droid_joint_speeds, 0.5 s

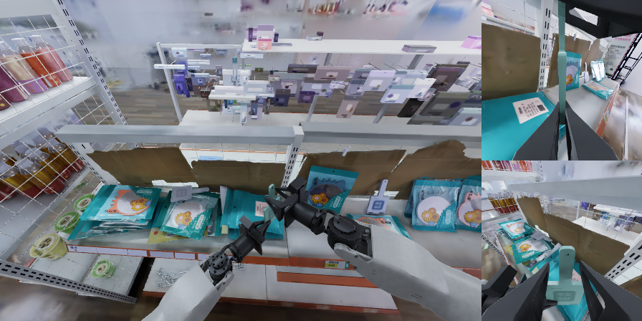R joints -14 -56 43 136 -55 -23 -20, 456 -45 274, 72 64 -29, 66 -75 -1, 50. L joints -9 33 -37 -118 31 2 4, 423 -37 153, 67 -75 -2, -73 -65 21, 7. Torso joints -137. Base. Camera 155 59 723, 71 0 -70, 0 -100 0

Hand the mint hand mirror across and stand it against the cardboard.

[0.00, 0.00, 0.00, -0.01, 0.02, 0.01, 0.00, 0.91, 0.00, 0.00, 0.00, 0.00, 0.00, 0.00, 0.00, 1.00, 0.000, 0.000, 0.000, 0.000]
